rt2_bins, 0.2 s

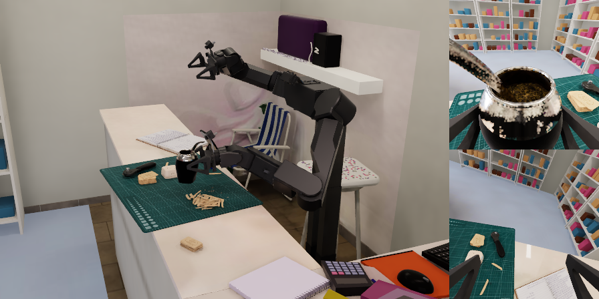R 428 -226 400, 95 -2 -31, 8 -95 29, 99. L 568 158 146, 98 -17 -11, -16 -99 2, 82. Camera 982 1689 772, -32 -88 -34, -94 34 0

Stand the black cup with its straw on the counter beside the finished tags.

0 128 128 128 128 128 128 2 129 142 130 128 129 126 74
